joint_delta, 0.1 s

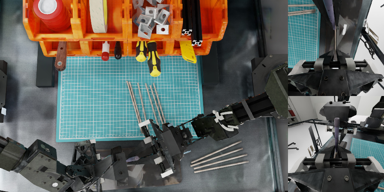R joints 23 31 38 0 -58 0, -202 10 77, -38 91 -18, 92 39 0, 7. L joints -36 21 19 19 41 -59, -222 96 30, 5 -27 -96, -99 -17 0, 3. Camera -167 8 791, 19 -5 -98, -3 -100 5

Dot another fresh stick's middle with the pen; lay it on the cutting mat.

R501507500501494499493 L501510492504501481497
